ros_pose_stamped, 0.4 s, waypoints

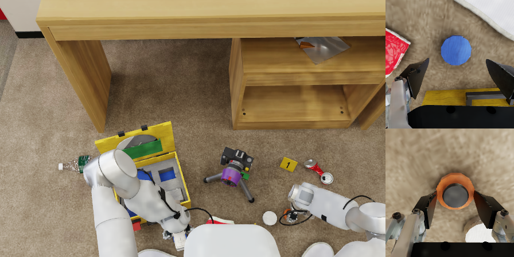R 376 -363 16, 0 0 -100, -92 39 0, 52. L 270 127 87, 1 0 -100, -19 98 0, 82. Camera -8 50 1581, 47 1 -88, 0 -100 -1
right_pose: {position: {x: 0.3759, y: -0.3631, z: 0.0157}, orientation: {x: -0.551, y: 0.834, z: 0.000, w: 0.002}}
right_gripper: {position: 0.0516}
left_pose: {position: {x: 0.2700, y: 0.1267, z: 0.0868}, orientation: {x: -0.097, y: 0.995, z: 0.002, w: 0.006}}
left_gripper: {position: 0.0820}

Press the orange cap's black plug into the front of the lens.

right_pose: {position: {x: 0.3749, y: -0.3654, z: 0.0431}, orientation: {x: -0.551, y: 0.834, z: -0.002, w: 0.001}}
right_gripper: {position: 0.0296}
left_pose: {position: {x: 0.2700, y: 0.1267, z: 0.0868}, orientation: {x: -0.096, y: 0.995, z: 0.002, w: 0.006}}
left_gripper: {position: 0.0817}
